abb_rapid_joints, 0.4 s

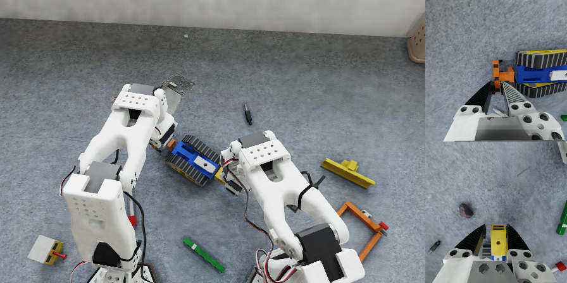R joints -23 -8 34 64 126, 149 -50 42, 0 0 -100, -81 58 0, 21. L joints 5 23 -2 69 -112, 221 80 30, 0 0 -100, -53 -85 0, 7. Camera -2 0 553, 41 -1 -91, 3 -100 3
T_ROB_R: MoveAbsJ [-22.7,-8.0,33.6,64.0,125.8], vmax, fine, tool0;
T_ROB_R: g_MoveTo 21.3;
T_ROB_L: MoveAbsJ [4.8,23.2,-1.9,68.9,-111.7], vmax, fine, tool0;
T_ROB_L: g_MoveTo 7.3;

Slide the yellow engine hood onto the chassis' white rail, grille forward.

T_ROB_R: MoveAbsJ [-23.2,-5.3,30.6,64.7,125.3], vmax, fine, tool0;
T_ROB_R: g_MoveTo 0.0;
T_ROB_L: g_MoveTo 0.0;
